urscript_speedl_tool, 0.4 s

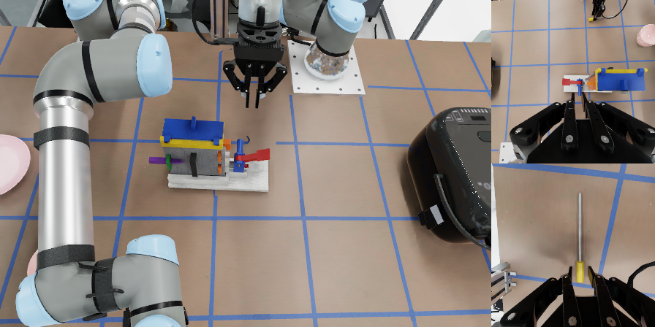R -77 794 -22, 3 100 0, -16 1 99, 36. L 51 551 452, 0 94 -35, -100 1 2, 18. Camera 823, 6 88 47, 100 -7 0

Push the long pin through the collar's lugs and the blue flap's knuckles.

speedl(in_tool([0.000, 0.001, 0.003, 0.00, 0.00, 0.00]), a=5) # right
rq_move(255) # right
speedl(in_tool([0.000, 0.000, 0.000, 0.00, 0.00, 0.00]), a=5) # left
rq_move(201) # left
